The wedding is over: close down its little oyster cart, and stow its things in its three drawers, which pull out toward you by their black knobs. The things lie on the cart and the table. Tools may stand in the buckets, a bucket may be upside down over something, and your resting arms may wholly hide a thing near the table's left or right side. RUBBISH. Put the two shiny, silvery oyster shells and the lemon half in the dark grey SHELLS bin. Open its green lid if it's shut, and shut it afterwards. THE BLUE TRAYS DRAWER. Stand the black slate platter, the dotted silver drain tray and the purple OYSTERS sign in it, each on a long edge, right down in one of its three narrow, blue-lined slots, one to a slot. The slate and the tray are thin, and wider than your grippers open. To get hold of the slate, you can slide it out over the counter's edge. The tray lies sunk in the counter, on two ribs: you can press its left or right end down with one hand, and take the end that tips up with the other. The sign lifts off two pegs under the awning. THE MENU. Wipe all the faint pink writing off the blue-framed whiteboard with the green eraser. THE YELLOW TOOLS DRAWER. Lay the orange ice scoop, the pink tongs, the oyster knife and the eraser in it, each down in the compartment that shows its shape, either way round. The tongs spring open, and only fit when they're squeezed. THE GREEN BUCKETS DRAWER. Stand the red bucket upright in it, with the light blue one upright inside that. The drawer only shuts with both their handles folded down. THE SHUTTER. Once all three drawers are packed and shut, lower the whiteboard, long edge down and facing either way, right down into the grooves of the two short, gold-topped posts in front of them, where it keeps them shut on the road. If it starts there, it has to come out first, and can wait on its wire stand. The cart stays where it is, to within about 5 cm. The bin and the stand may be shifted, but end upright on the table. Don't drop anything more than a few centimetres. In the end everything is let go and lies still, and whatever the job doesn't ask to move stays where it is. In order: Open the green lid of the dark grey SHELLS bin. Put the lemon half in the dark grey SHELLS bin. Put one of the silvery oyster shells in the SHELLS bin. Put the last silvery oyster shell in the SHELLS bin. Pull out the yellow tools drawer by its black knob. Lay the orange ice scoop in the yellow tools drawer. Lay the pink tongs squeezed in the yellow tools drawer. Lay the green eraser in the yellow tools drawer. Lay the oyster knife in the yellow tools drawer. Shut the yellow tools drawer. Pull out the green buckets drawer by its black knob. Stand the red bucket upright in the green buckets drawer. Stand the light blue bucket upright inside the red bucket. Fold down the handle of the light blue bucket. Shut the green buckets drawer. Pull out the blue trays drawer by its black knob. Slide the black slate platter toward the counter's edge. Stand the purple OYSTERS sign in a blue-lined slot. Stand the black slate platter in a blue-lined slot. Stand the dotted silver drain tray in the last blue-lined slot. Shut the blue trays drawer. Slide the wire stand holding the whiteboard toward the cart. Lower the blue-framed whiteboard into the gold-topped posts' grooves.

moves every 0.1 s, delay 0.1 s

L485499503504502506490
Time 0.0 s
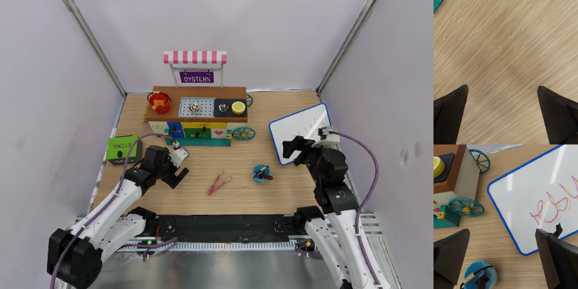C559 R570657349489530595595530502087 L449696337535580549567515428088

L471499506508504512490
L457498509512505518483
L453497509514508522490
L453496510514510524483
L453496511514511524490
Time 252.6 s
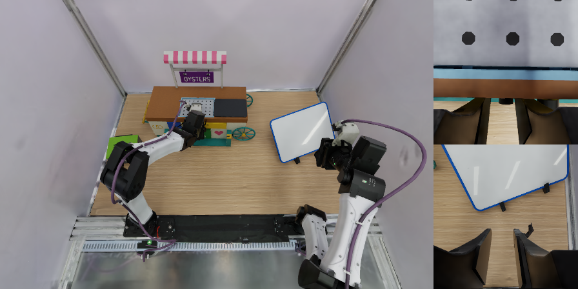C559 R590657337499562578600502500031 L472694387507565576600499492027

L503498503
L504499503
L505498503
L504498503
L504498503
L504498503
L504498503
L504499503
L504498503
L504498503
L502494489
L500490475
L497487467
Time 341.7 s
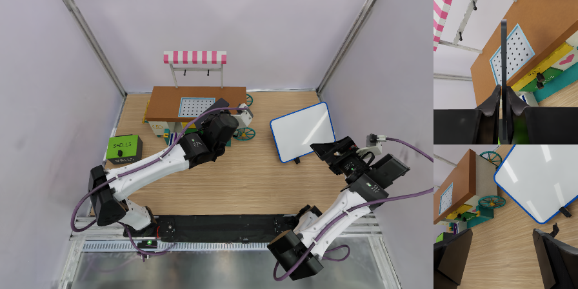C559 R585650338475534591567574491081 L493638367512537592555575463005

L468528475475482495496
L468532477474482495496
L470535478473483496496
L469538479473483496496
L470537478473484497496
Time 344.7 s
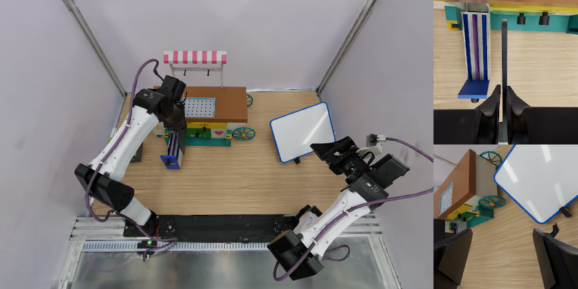C559 R585650338475534591567574491081 L461655365510587548600492495005

L480531510489505506496
L478527503490505505496
L475524497490505505496
L470525497491503506496
L464527496491501507496
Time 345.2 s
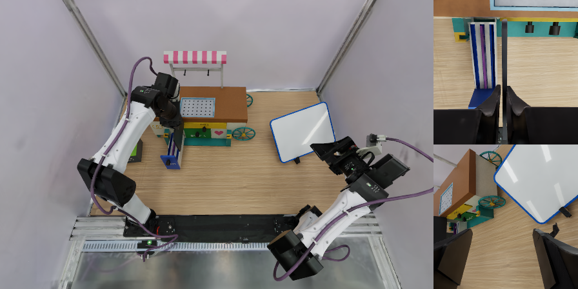C559 R585650338475534591567574491081 L456658369513588545599490492005

L459528496492500508496
L456529496492499509496
L460530495492500509496
L470525492493502507496
L482520491493503506496
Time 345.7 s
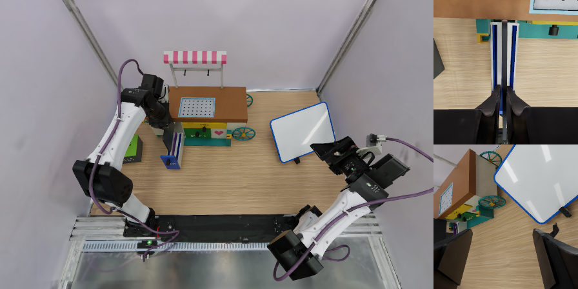C559 R585650338475534591567574491081 L444662371509590543600493494005

L488521490494503504496
L492521490494503504496
L493524490494502503496
L494522490494502503496
L494521490494501503496
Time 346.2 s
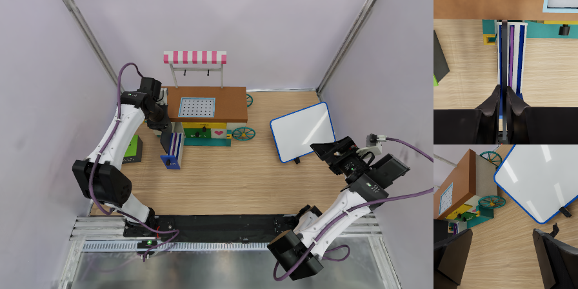C559 R585650338475534591567574491081 L442665371509590543600494493005

L495521490494501503496
L495521489495501503496
L495522489494501503496
L495520490494501503496
L495517489494501503496
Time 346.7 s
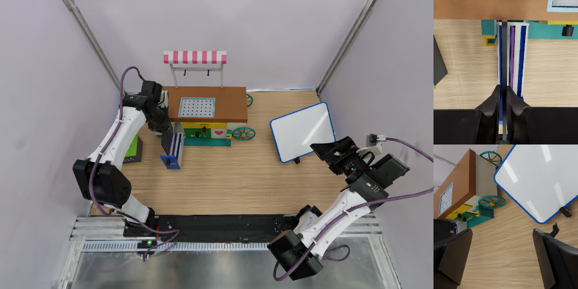C559 R585650338475534591567574491081 L442668371509590543600494493005

L495515489494501503496
L495515489494501503496
L495514489494501503496
L495514489494501503496
L495513490494501503496
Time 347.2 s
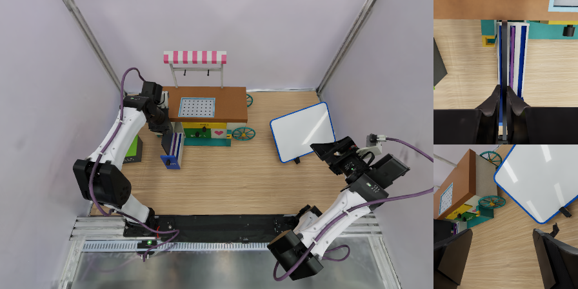C559 R585650338475534591567574491081 L442670371508590543600494493005

L495510490495501502496
L496507491495501502496
L497505492496501501496
L498502494497500501496
L499502494
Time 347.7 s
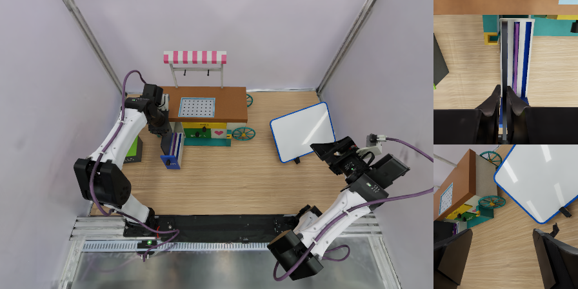C559 R585650338475534591567574491081 L441672370507591541600496492005

L500501495
L500501497
hold
hold
hold
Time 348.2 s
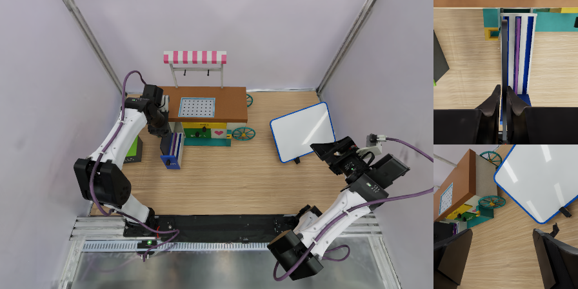C559 R585650338475534591567574491081 L441672368506592538600497492005

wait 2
L501503501
L501506501
L501506501
L501508502
L501507504
L501506505
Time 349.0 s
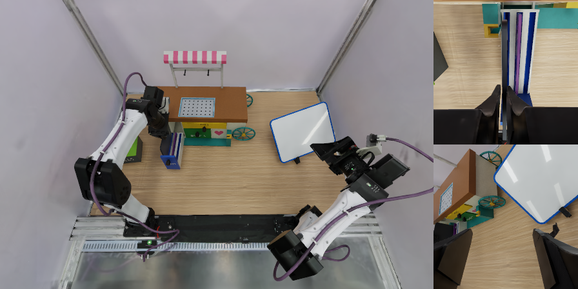C559 R585650338475534591567574491081 L440674367506593537600497492005

L501507505
L501508504
L501507504
L500504504
L500501504
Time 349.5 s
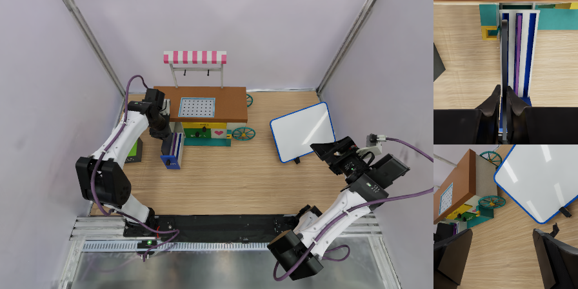C559 R585650338475534591567574491081 L441677367506593537600496492005

L500501504
L501500504
L500500504
L500499504
L500499503
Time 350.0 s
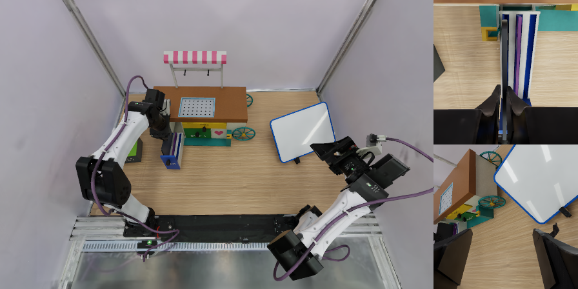C559 R585650338475534591567574491081 L441677368506592538600496492005

L500499502
hold
hold
hold
L500506499501500500496
L500512498502500500496
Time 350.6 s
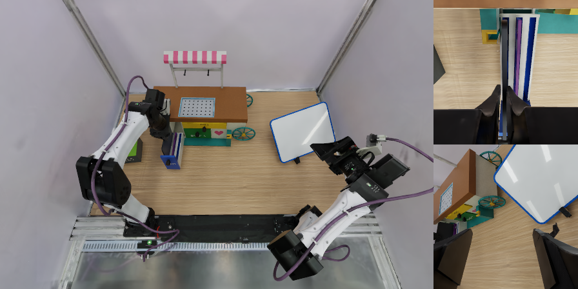C559 R585650338475534591567574491081 L441677369506592539600496492005

L500516498503500500496
L500511499
L500508501503500501496
L500506502503500501496
L499507501503499501496
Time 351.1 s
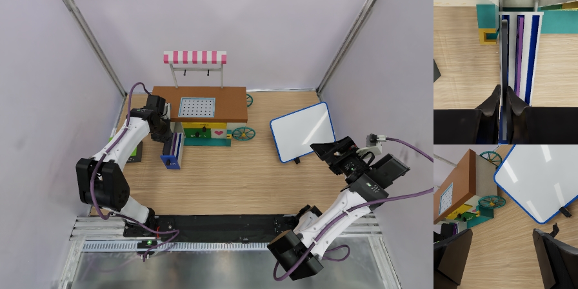C559 R585650338475534591567574491081 L441682367507591540600496492005

L499508501
L499508500502499501496
L499508500
L499506500
L499503500
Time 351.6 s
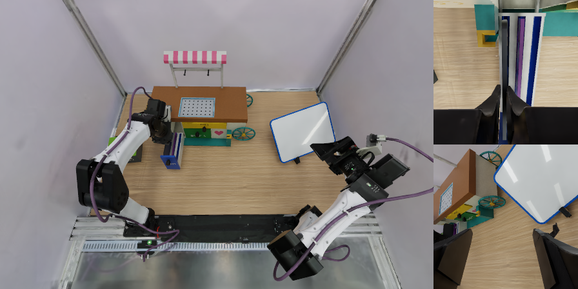C559 R585650338475534591567574491081 L441686367507590543600496492005

hold
hold
hold
R487501509502495498491 L499501499501500501514
R475503518503490497491 L499501499501500501514
R466505525504487497492 L499500499501500501513
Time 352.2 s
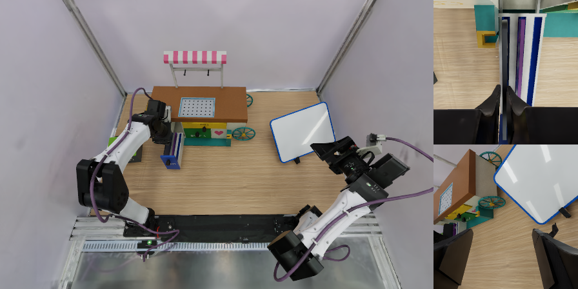C559 R582650340470534589568573495073 L440686368505589544600498493017

R467506528503489496487 L503490499500502501500
R472503531504493495491 L506482499499504502500
R474502533504495494491 L508472499500505503500
R474504535503497493487 L510470502503509506500
R475505536502498492491 L509476503504511509500
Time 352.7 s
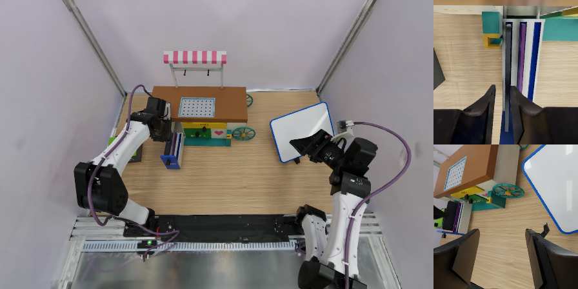C559 R566651347455533583572568512059 L440680369504588548600500492018

R474505536502499490491 L508484501504514511500
R474503536503500489487 L507487503504515512500
R473497536504501488491 L506486505506515513500
R473490536507501488492 L506485508507516513500
R472484537508502487487 L507484510509516513500
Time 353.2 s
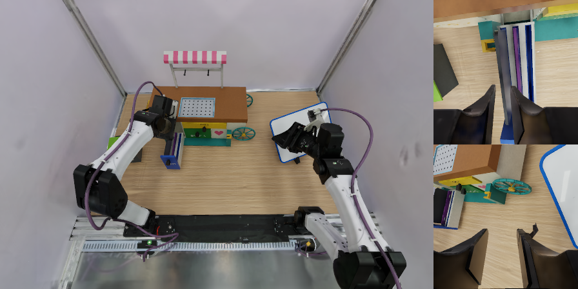C559 R552659356450544575578561516040 L443676370499585552597513479018

R471482538509502487491 L507487510509516513500
R470485537508501486491 L506489509508516513500
R470487537508502486487 L506493507508516514500
R470488536508502485491 L505495506507516514500
R469488535508502485492 L505496506507516514500
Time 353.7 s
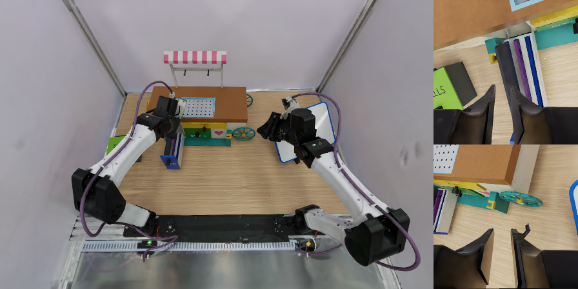C559 R536660368453551572586547522018 L445671372497578562588531465018

R468488535507502486490 L506495507508516514505
R468489534507502486491 L506495508508516514505
R468491533506503486494 L507495508508516514500
R468494530505503486492 L507495508508516514500
R468496529504503486495 L507495508509516514500
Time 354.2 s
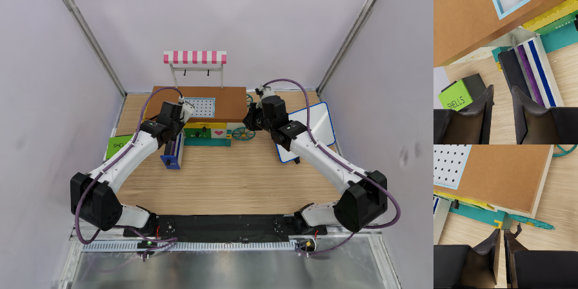C559 R522659378459555573591533526005 L447670374496572569577546456022

R468497528503502486500 L508495508509516514500
R468498528503502487500 L508494509509516514500
R468499527503502487500 L509493509509516514500
R468500525503502488500 L509493509509516514500
R467501525504501488500 L509494508509517514500
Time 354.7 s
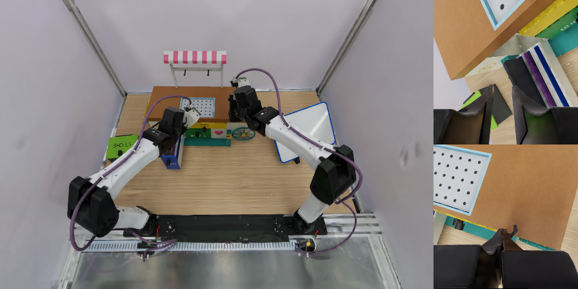C559 R506661390466559574594519528000 L448668375498564577560562450022

R467502524504501489500 L510494509510517514500
R467502524504501490500 L510494509510517514500
R467503524504501491500 L511493509510517514500
R467503524504500492500 L512493509510517514500
R467503523503500492500 L513493509510517513500
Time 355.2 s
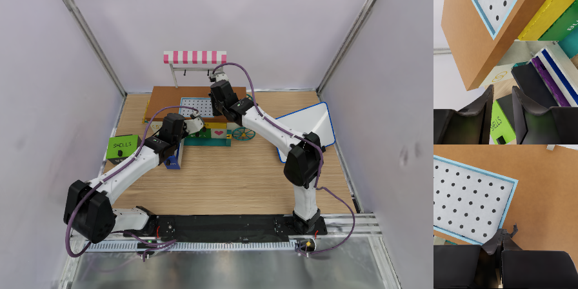C559 R492663400470559575595510530000 L449668377501557582543574448022

R478502515502500494500 L512494508507513510500
R490500507502501495500 L514494508509516511500
R502500498501501495500 L516494508510519513500
R504494499502502497500 L518496508512522517505
R502493499502502498500 L520494509513524518505
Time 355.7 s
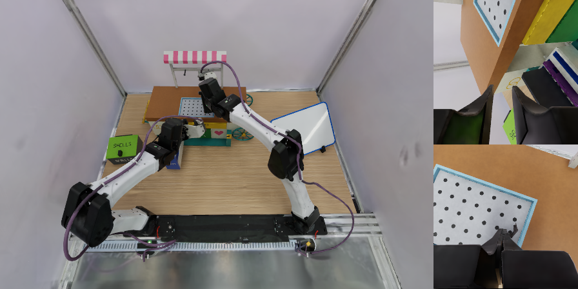C559 R485666405471560574595506532000 L450667378504550587524584451023

R502492500502502498500 L522491512514525519505
R501492500 L523489512515526519500
R499492500 L522488513516526519500
R499497500 L522489513516526519500
L522490514516526519500
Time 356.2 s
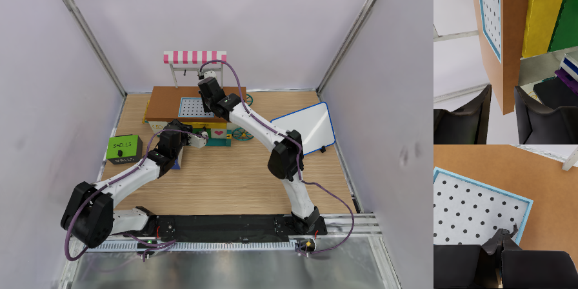C559 R485664405474559576595503531000 L455666380518539590491592462028

L522492515516525518500
L520496513512520514500
L520499511509517512500
L519499510508515509500
L518500510507513508500
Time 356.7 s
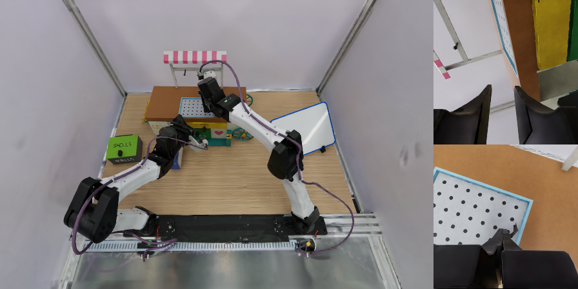C559 R485664404474559576595503530000 L459663384529530591471593478028

L516502510506512508500
L515503510505511508500
L514502510505511507500
L512501508504510505500
L510500507503508504500
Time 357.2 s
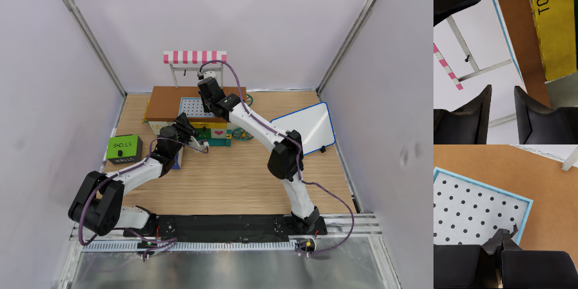C559 R485664404474559576595503530000 L462663386534529590463592485028

L509499505503507502500
L508500505502506501500
L507501505501505501500
L506502505501505501500
L506502504500504501500
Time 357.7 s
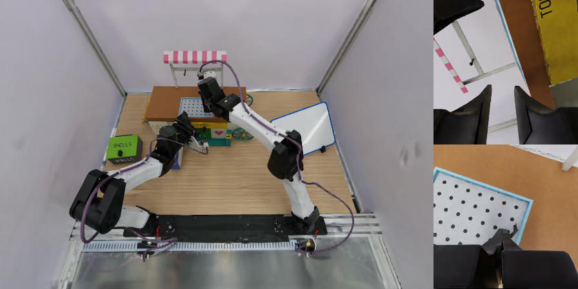C559 R485664404474559576595503530000 L463664387537528589461591488028

L505499503
L504495502
L502494502
L501495502
L500497501
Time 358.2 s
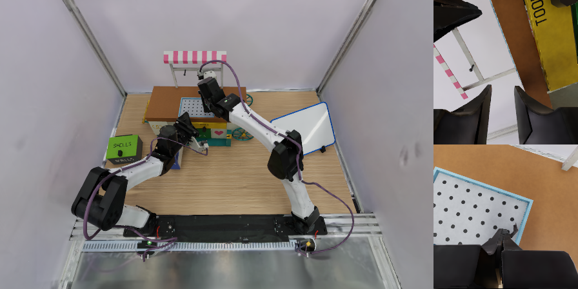C559 R485664404474559576595503530000 L465664388539528588460591489028

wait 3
R499504500
R499507500
R500511500
R500515500499500500500
R501518499
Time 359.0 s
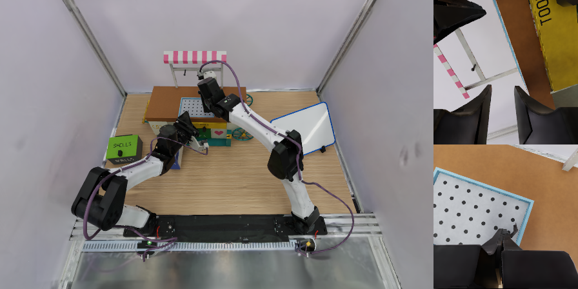C559 R485666404474560576595503531000 L465663388540527588460591490028

R500514500499500500500
R499510500
R499508500499500500500
R500511500
R501512500
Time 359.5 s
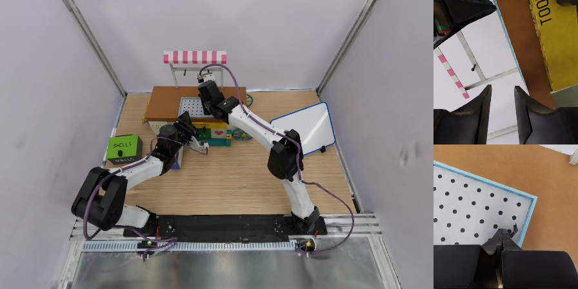C559 R485668404474561575595503531000 L465663388540527588460591490028

R500515499
R500518499
R500517499
R501514499
R502512498
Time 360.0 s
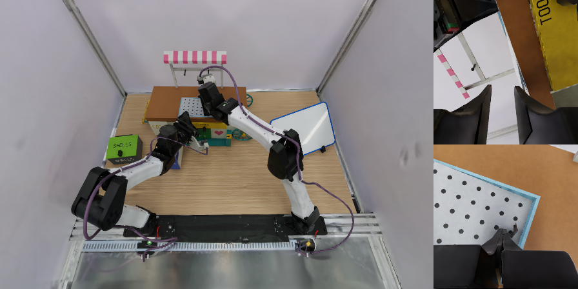C559 R485670405473560575595503531000 L465663388539527588460591490028

R502512497497500498500
R503512497497500498500
R503512497497500498500
R503512497497500498500
R502511496497500498500
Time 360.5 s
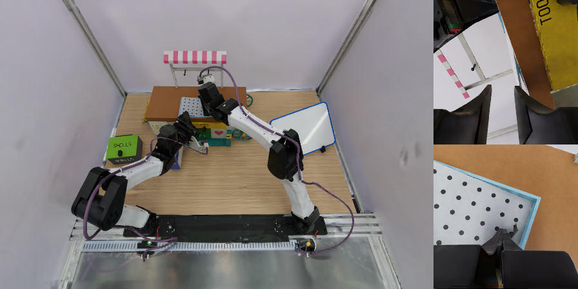C559 R484670405473560576595504531000 L465663388539527588460591490028

R502510496497500498500
R502507497
R502506498
R502506498
R502506498
R501506497
R501506497
R501506498
R502506498
R502506498
R502506498
R502505498
R502505498
R502505498
R501504499
R501504499
R501504499
R501504499
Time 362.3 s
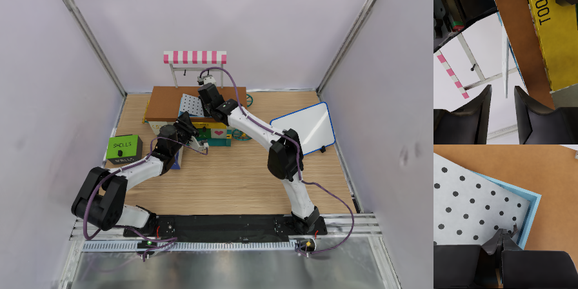C559 R485671405474560575595503531000 L465663388539527588460591490028

R501504499
R501503499
R501504499
R500504499
R500503499
R500503499
R501504499
R500503499 L499500506
R500503499 L498501511
R500503499 L499500511
R501503500 L498501512500499500500
R501503500 L500499510
R500503500 L500499511
R499503499 L500499509
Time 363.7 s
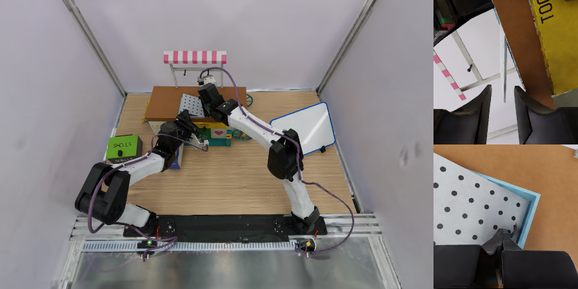C559 R485671405474561575595503530000 L464664391538528588460591488028

R499503499 L500499508
R500503499 L501499508
R500503500 L501498510
R500503500 L501498510
R500503500 L502498507
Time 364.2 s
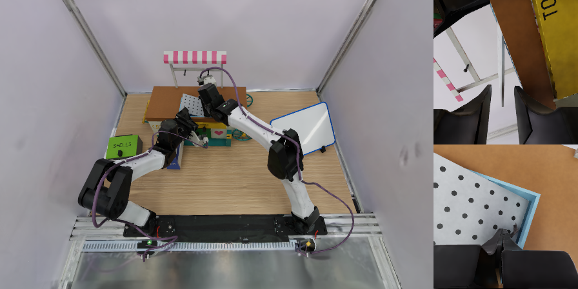C559 R485671405474561575595503530000 L463664395536529589460591487028

R500503499 L503498504
R500503499 L503498502
R500503499 L503499502
R500503499 L503498502
R500503499 L503498502
R500503500 L503499501
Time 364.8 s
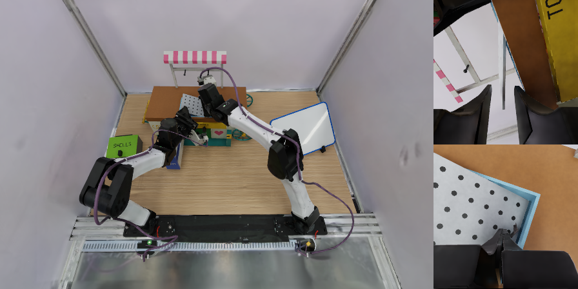C559 R485671405474561575595503530000 L463664396537528589460591487028

R500503499 L502499501
R500503499
R500503499
R500503500
R500503499
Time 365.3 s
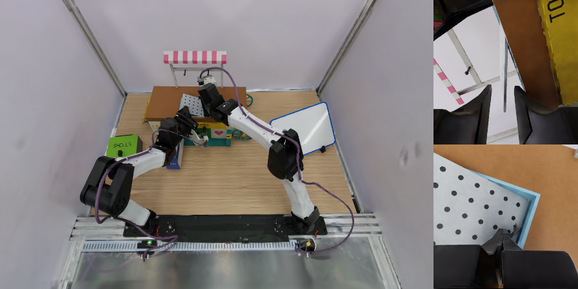C559 R485671405474561575595503530000 L464664396538528588460591489028

R500503499
R500503499 L499499500500499500472
R500503500 L499499500500499500472
R500503500 L499499500500499500482
R499505499
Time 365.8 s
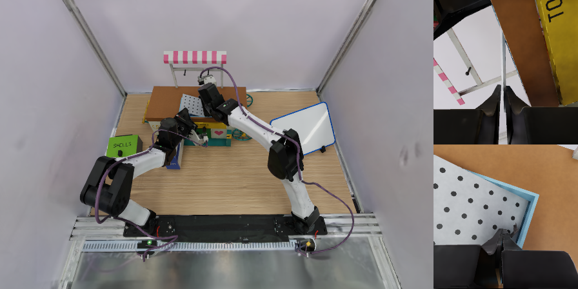C559 R485671405474560575595503530000 L464664396538528588459591489004

R499504499
R499504499
R501494495
R502486491
R503484490
R504478488
R503474486
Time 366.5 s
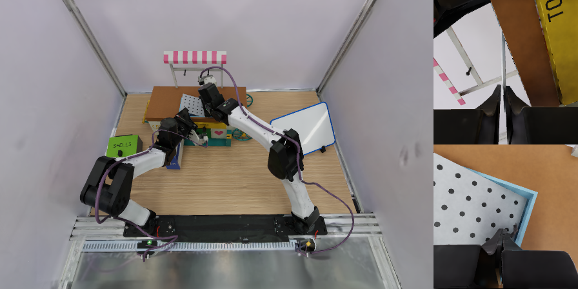C559 R486671404475562575595502530000 L464664396538528588459591489004

R502469486
R501466487502499503500
R499464488503499504500
R499464490504499504500 L499497500
R498465492505499504500 L500494500
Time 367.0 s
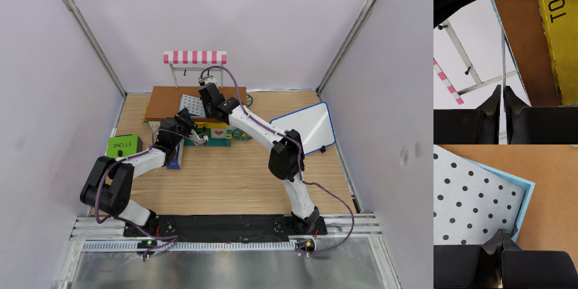C559 R488671401477565572595501530000 L464664396538528588461591488004

R498465494505499504500 L499491500
R498465494506499504500 L499489499
R498466495506499504500 L498489499
R497466495506499504500 L499490499
R497468496506499504500 L498491499
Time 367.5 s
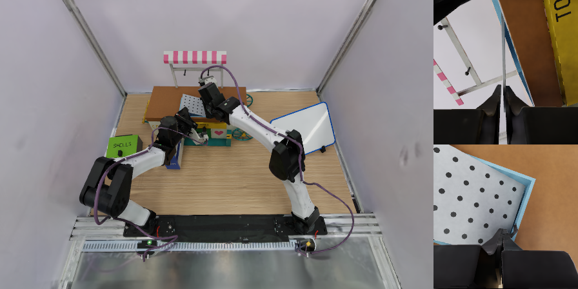C559 R488671400477567571595501530000 L464663396538529588461591487003

R497470501506500505500 L498492498502499502498
R496471505507500506500 L498493498502499502498
R496473509508501506500 L498495498502500503498
R496474510508501506500 L498495498502500503498
R496478511507501506500 L499496499502500503498
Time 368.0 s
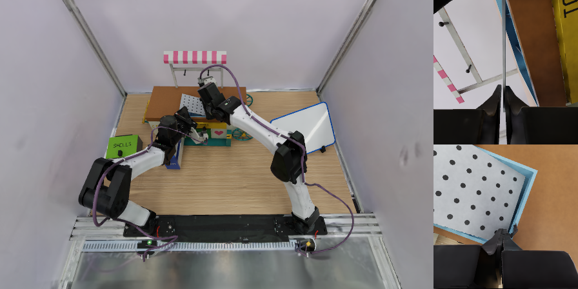C559 R488668396476568570595500532000 L463662396537529588462591486003

R496483510506501505500 L500497499502501502498
R497488509505501503500 L500497500
R498493506503501502500 L501498500
R500495504 L502498499
R502499503 L502498499
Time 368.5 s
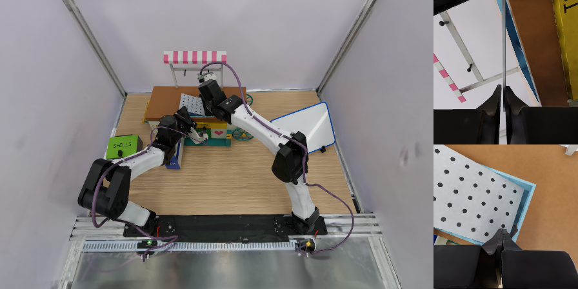C559 R486663399473562574595504532000 L463662396537529588460591487003

R502502501 L502498499
R502503500 L501499499
R501503500 L501499499
R501504499
R500504499
